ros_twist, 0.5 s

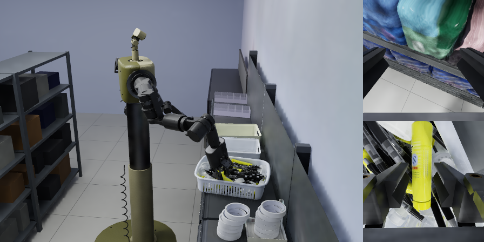R 289 -840 82, 35 28 -89, -82 -37 -44, 30. L 596 413 -206, 73 1 -69, 1 -100 0, 78. Base. Camera -280 -2134 849, 26 90 -34, 96 -28 0

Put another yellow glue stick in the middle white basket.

right_twist: {linear: {x: 0.004, y: 0.004, z: -0.009}, angular: {x: 0.00, y: 0.00, z: 0.00}}
right_gripper: {position: 0.018}
left_twist: {linear: {x: 0.000, y: 0.000, z: 0.000}, angular: {x: 0.00, y: 0.00, z: 0.00}}
left_gripper: {position: 0.078}
cmd_vel: {linear: {x: 0.000, y: 0.000}, angular: {z: 0.000}}
